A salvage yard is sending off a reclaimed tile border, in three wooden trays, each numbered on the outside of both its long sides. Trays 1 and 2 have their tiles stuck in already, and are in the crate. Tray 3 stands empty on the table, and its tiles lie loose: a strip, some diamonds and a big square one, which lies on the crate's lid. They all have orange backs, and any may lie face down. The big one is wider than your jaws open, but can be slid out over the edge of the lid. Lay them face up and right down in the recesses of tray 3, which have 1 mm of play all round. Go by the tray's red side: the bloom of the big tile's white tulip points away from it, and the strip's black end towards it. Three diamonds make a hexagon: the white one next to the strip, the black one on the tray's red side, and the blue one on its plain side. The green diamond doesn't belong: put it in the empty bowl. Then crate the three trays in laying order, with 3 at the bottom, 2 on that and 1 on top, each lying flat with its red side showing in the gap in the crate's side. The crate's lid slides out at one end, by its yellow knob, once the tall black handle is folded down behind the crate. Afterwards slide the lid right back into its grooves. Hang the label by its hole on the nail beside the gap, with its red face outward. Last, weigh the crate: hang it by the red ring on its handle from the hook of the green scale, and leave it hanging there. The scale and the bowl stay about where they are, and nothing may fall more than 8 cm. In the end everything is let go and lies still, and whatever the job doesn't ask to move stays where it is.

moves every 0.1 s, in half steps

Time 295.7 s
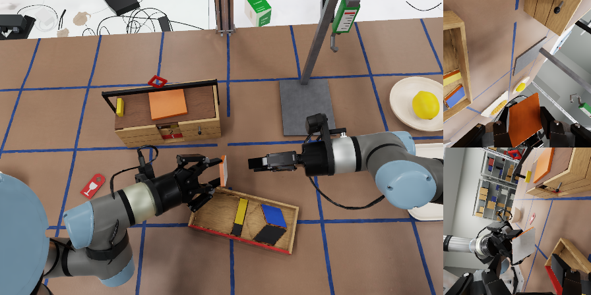C565 R506654311402521499520594526072 L493659312582534547488431571046

R490502499 L508498502
R491502500 L507498501
R491502500 L507498501500500496490
R491502500 L507498501
R491502500 L507498501502500495490
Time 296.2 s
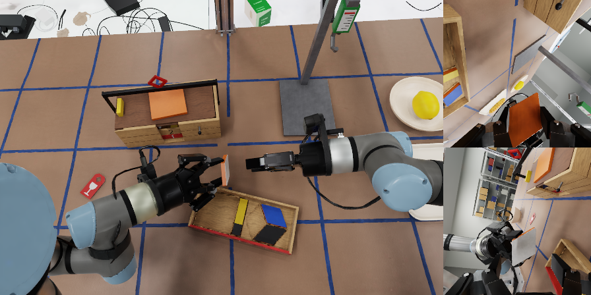C565 R505654311402521499520594526072 L494658312582532547486431571046

R491502500501498502500 L507498501502500495490
R491502500 L507498501501500493490
R493502499 L507498501
R494500501 L505498502
L504498500
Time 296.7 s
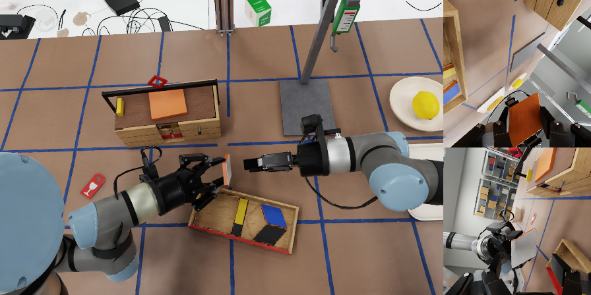C565 R504655311402521498520595526072 L495658312583529547484431571046

hold
hold
hold
hold
R494502501
R487502500
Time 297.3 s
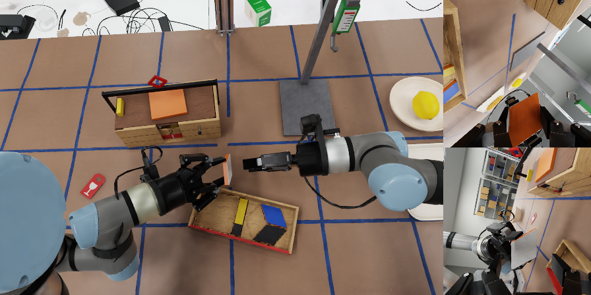C565 R503654311402521498519594526072 L495658312583529547484431571046

R482502501
R479504500
R480504497
R480504497
R483504498
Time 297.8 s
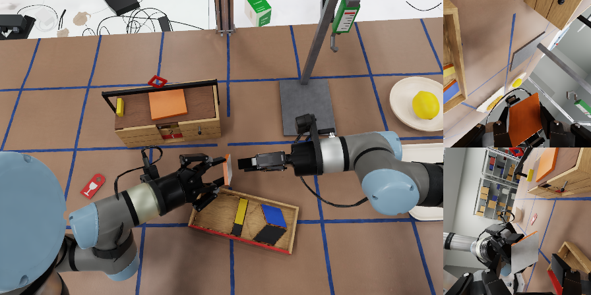C565 R500655312402521498519594527072 L495658312583529547484431571046

R483504498
R486504499
R489502497
R490502499
R492502498
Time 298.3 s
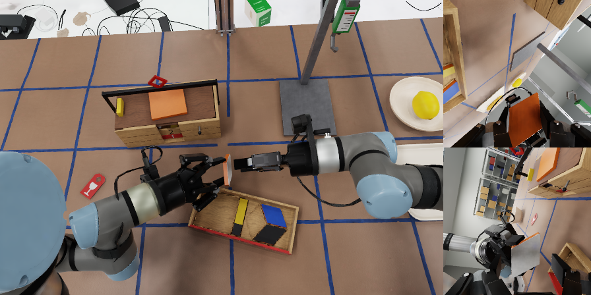C565 R498655312402521498519594527072 L495658312583529547484431571046

R492502498
R492504498
R492504498
R492504498
R492502498
